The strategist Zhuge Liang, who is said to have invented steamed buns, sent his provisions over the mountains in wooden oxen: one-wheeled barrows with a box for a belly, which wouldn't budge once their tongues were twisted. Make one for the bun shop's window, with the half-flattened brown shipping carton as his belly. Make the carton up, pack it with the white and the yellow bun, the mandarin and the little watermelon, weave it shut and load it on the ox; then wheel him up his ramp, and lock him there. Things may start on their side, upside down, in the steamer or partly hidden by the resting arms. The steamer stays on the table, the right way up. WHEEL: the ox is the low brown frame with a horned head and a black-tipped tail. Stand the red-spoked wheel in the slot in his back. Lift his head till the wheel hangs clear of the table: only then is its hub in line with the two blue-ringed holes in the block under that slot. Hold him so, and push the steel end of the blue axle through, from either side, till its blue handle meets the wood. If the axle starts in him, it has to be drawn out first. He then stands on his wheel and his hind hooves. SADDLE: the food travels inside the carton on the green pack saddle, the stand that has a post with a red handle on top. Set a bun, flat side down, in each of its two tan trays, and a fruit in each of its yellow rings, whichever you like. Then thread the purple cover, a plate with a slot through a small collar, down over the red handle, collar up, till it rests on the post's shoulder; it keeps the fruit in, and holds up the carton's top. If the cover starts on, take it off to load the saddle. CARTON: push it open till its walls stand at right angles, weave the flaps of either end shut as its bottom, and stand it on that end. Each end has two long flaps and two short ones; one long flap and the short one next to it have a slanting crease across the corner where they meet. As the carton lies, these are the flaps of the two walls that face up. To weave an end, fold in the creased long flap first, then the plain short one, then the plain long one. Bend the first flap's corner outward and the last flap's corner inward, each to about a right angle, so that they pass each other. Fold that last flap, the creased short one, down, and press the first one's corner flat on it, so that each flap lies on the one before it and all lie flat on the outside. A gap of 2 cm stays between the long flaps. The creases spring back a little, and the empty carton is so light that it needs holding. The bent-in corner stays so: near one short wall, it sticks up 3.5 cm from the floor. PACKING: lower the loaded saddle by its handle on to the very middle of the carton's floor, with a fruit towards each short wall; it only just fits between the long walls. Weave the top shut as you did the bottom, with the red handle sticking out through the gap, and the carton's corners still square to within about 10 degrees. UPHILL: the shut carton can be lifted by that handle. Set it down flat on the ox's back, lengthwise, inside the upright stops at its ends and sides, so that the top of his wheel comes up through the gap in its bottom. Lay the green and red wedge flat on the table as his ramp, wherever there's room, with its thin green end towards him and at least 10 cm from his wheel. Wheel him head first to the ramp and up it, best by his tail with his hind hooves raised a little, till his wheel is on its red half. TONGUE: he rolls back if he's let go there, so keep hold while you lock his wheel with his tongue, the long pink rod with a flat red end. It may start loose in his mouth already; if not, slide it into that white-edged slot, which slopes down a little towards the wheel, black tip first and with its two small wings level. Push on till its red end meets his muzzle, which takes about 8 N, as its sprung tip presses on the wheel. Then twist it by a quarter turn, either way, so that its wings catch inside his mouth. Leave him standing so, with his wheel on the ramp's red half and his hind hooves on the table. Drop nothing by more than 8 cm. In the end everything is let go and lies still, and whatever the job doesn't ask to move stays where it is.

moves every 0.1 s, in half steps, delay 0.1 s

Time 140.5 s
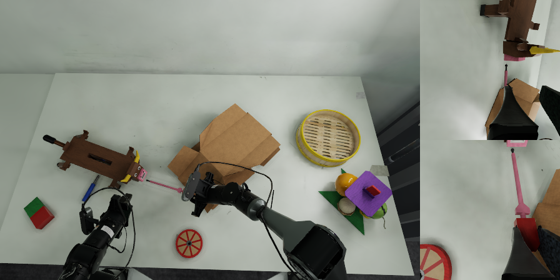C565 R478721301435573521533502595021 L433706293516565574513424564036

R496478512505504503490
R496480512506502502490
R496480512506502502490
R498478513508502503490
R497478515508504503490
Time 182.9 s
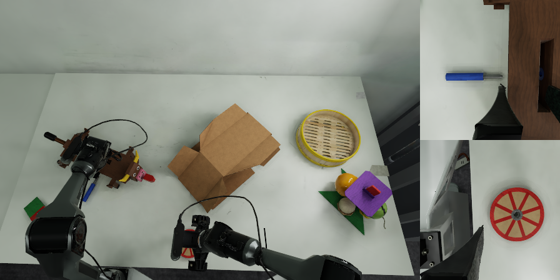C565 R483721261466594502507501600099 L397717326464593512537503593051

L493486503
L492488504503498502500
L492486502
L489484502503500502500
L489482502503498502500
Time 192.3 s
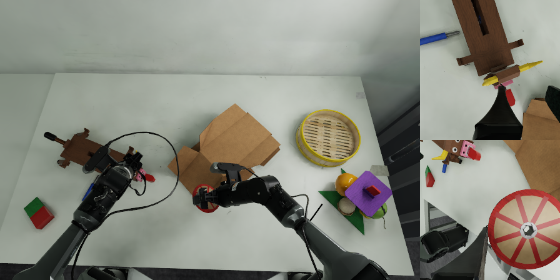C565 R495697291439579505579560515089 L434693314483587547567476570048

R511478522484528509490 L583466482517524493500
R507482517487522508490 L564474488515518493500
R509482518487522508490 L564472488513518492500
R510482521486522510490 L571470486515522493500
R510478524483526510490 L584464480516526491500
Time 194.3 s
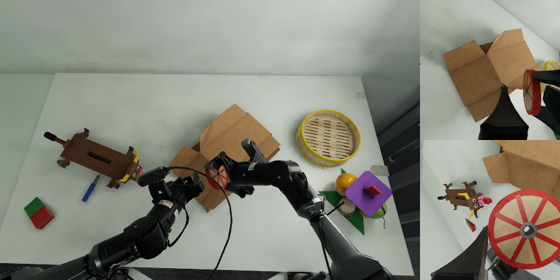C565 R502683306434573520557565450089 L485671300528564571585449513045

R512484521488522506490 L560474488509516494500
R512488518489520505490 L554478489509514494500
R510494514492514504490 L543484491506512495500
R510494514492512504490 L537486492506510495500
R510494514492512504490 L536486493505510496500
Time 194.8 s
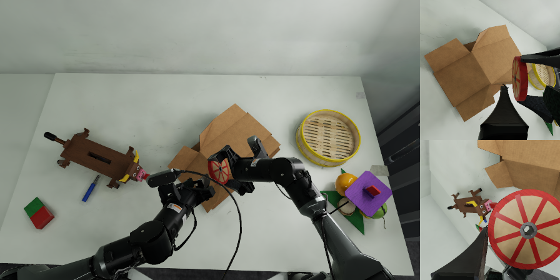C565 R504680308434572523548564440089 L492668298534560572585447504045

R510492514492514504490 L536486493505508496500
R510494514492514504490 L536486493505508496500
R508496513493512503490 L532488493503508495500
R510496514493512503490 L525490495502506497500
R510494514493512503490 L522492496502506497500
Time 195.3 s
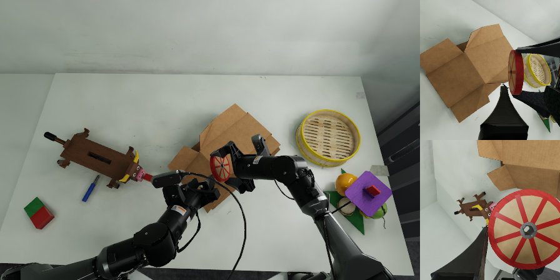C565 R504678310434571526541562433089 L495666297537559572584446500045

R508498513493510503490 L519494496501504496500
R506502509494506501490 L519494496
R505504506 L519494496
R504506505 L517494497
R504508505 L517494497
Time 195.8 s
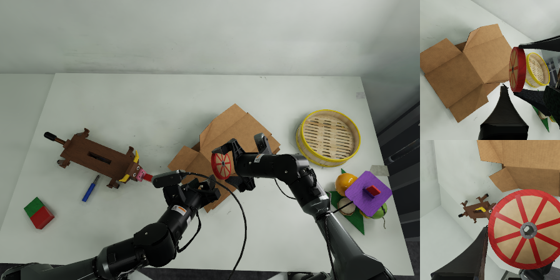C565 R505677311435571527538561431089 L495666297537558572584446500045

R503508507 L517494497
R503508507 L517494497
R503508507 L517494497
R504508505 L517496497
R504508505 L511498498
R504508505 L506500499
R502508504
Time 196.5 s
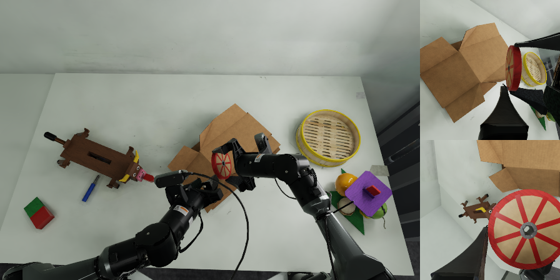C565 R505677311435571527538561430089 L497665297539558572583445499045

R502508504
R502508504
R502508504
R502508504
R501506503
R501504503
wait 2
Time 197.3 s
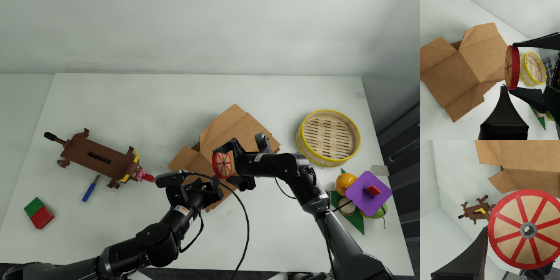C565 R506678312435571527537560430089 L497665297539558572583445499045

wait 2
L504506508
L510512517
L515522527
L518526534
L511518530
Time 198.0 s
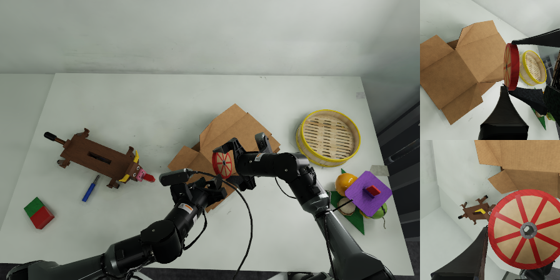C565 R506678312435571527538560430089 L500668299540558571583445498045

L508516527
L506514526
L506512523
L505512521
L501506516
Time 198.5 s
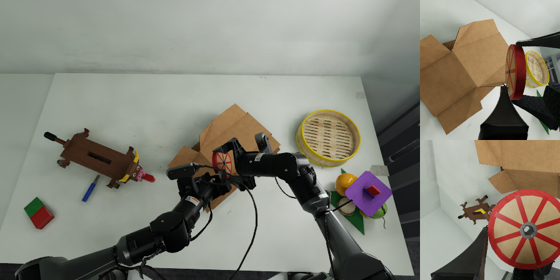C565 R506678312435571527538560430089 L503672303540558571583445498045

L500506517
L502506518
L502508518
L502508518
L500504514
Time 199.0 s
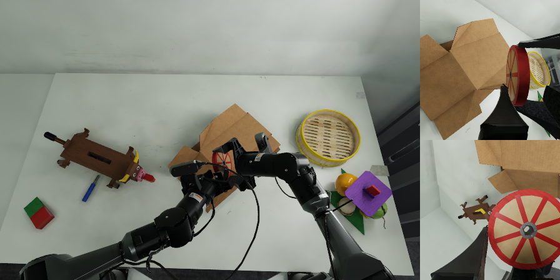C565 R506678312435571527538560430089 L504674306540558571583445498045

L496500509
L495498507
L493498507
L493498507501500498460
L494498505501500498460
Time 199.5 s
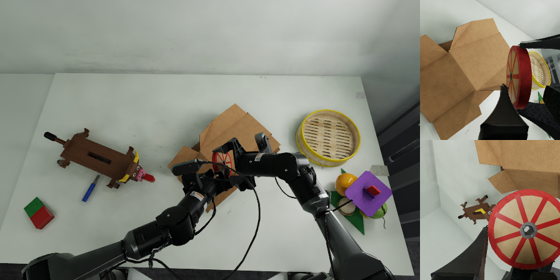C565 R506678312435571527538560430089 L504674306540558571583444498031

L494498505500500500470
R498502496 L495496504500500500489
R496504495 L495496504500500500489
R498502496 L496496502500500500489
L496496502
R499502497 L496496502
R498502496 L496496502
R498502496 L496496502
R499502497 L496496502
R499502497 L497496501
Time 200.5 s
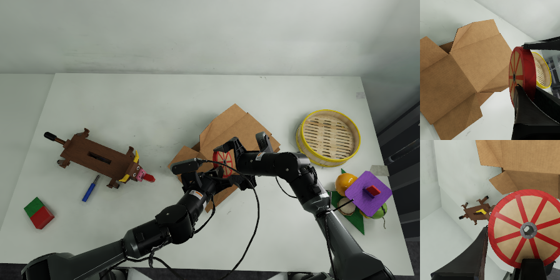C565 R506678312435571527537561430089 L504674307540558571583445498012

R499504497 L497496501
R498502496 L497496501
R498502496 L497496501
R498502496 L497496501
R499502497 L497496501
R499502497
R499502497
R499502497500498500514
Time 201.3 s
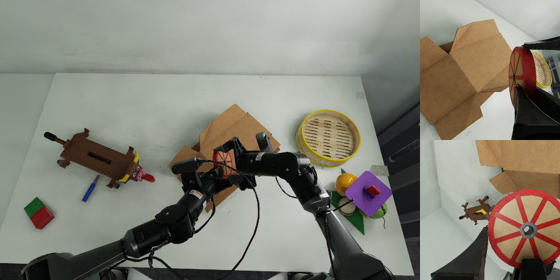C565 R506678313435571527537561429089 L504674307540558571584445498012

R499502497500498500511
R499502497500498500510
R499504497
R499504497
R499504497
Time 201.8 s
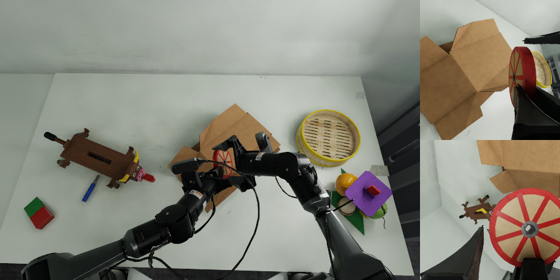C565 R506677312435571527537561430099 L504674307540558571584445498012

R506496495
R516488491
R527474485
R541456482
R550446481
R551442479
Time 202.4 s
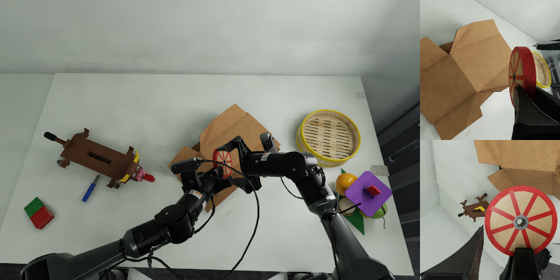C565 R511673310434571525538560430099 L504674307540558571583445497012

R544452482
R535462485
R523478492
R515488496
R508494498
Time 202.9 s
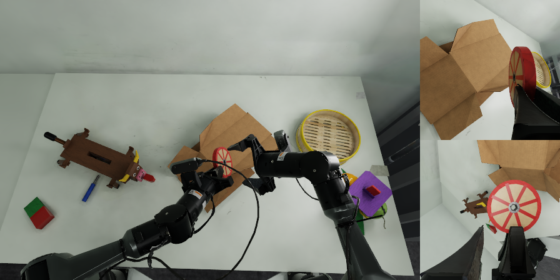C565 R516667307434571525538560430099 L504674307540558571583445498012

R507494500
R507494500
R506494499
R506494499
R507494500
R507494500
R506494499
R506494499
R506494499
R506494499
R506494499
R506494499
R504498501
R504500501
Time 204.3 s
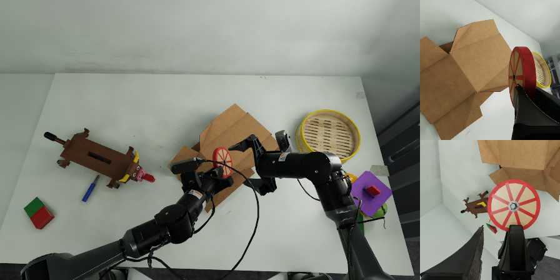C565 R516666307434571526538561430099 L504674307540558571583445498012

R504500501
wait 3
L486502503499496502490
L473504503498492503490
L447508507494484505490
L425516509489478509490
L412522512486472513490
L407524511484472513490
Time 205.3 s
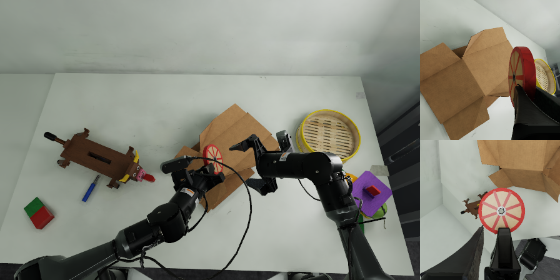C565 R517666307434571526537561430099 L494673309531561573584447508012

L409524508484474513490
L411524506484476513490
L409524505485476514490
L409526505485474514490
L408526507484474513490
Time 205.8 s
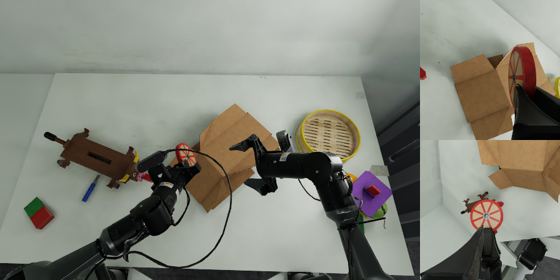C565 R517666307434571526537561430099 L475675312513568572584454529012

L409526508484474513490
L409526508484474513490
L409528508483474515490
L411530509483474515490
L413530510482476512490
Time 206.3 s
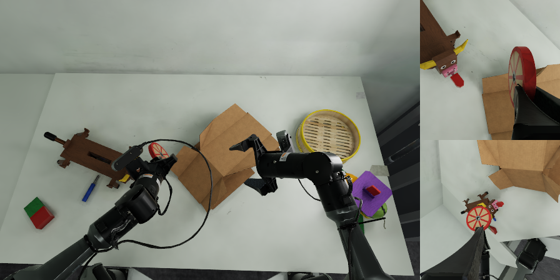C565 R517666307434571526537561430099 L457677315494574567579463548012

L413530513482476512490
L415532514482476512490
L417534515482476512490
L420536520482476512490
L422538524482474512490
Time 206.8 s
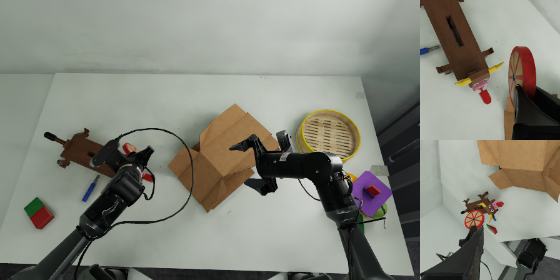C565 R517666307434571526537561430099 L438681319477579557571473565012

L424536525483474510490
L424538525483474510490
L424538525483476510490
L424538525483476510490
L423538527483476510490
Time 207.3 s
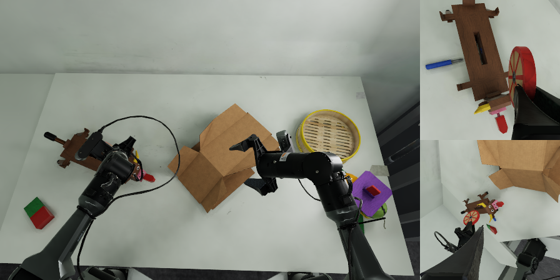C565 R517666307434571526537561430099 L422687325463581546559482579012

L421538526483474510490
L424536525483476510490
L428534523485478511490
L438528520486482510490
L447526517489484509490
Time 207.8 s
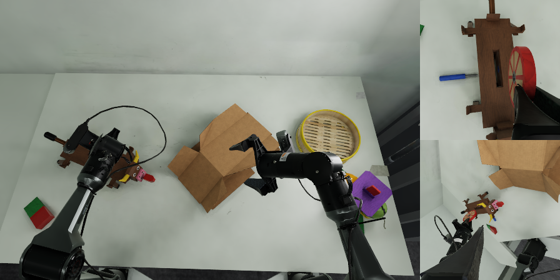C565 R517666307434571526537561430099 L407692330452582532545492589012

L463520511490488508490
L470520508491490506490
L474522506491492506490
L476522503491494506490
L479522502492494504490
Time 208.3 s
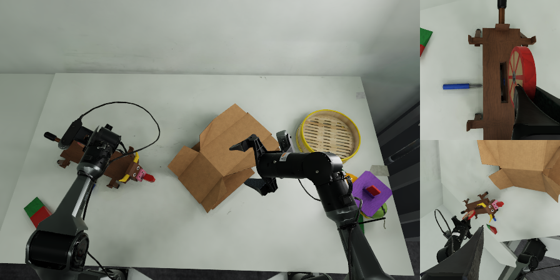C565 R517666307434571526537561430099 L401695333448581526539496592012

L486522503493496503490
L492524502493496503490
L496526499
L497526501
L497522501
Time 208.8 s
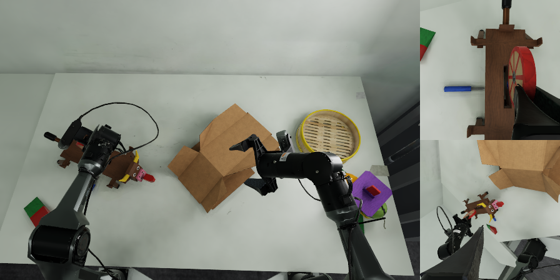C565 R517666307434571526537561430099 L399697333446581524537498593012

L497520498
L498520496
L498518496
L498518496
L499518497
L498518499
L498518496
L498518496
L498518496
L498516499
L498516499
L498514499
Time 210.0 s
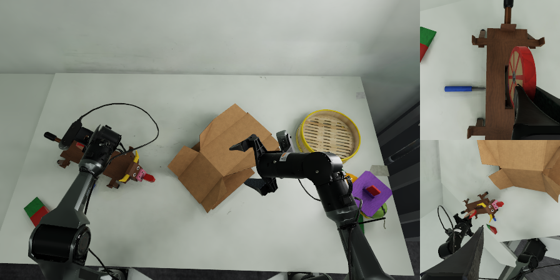C565 R517666307434571526537561430099 L399698333446581523537499593012

L498512499
L498512499
L498512499
L498512499
L498510499
L500506500
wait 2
